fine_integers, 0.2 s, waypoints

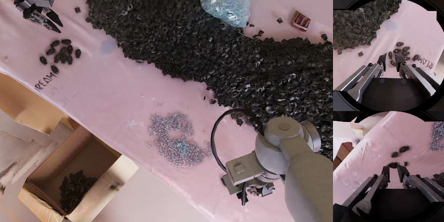R 481 -206 52, 0 0 -100, 58 81 0, 22. L 565 490 75, 21 -41 -89, -89 -45 0, 23. Camera 189 -161 953, 35 24 -91, 57 -82 0
48059,-20568,5202,9620,29860,-31,2175,56513,49037,7526,24098,-14908,5929,2308

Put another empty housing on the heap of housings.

48039,-20361,6233,9592,29892,73,0,56511,49048,7512,24100,-14914,5919,2329
